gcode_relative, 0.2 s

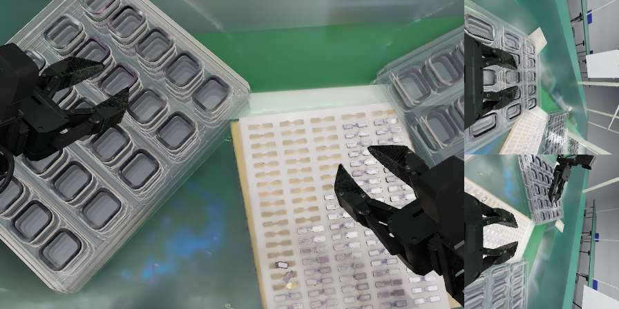R 337 -160 140, 70 36 -62, 48 -88 3, 40. L 481 150 86, 57 -59 -57, -72 -69 0, 46. Camera 164 3 863, 25 -1 -97, -5 -100 0

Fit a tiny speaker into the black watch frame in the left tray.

T1 G91 G1 X0.0 Y0.0 Z0.0 A0.0 B0.0 C0.0 S40.0
T2 G91 G1 X-3.2 Y3.5 Z11.7 A0.0 B0.0 C0.0 S46.6
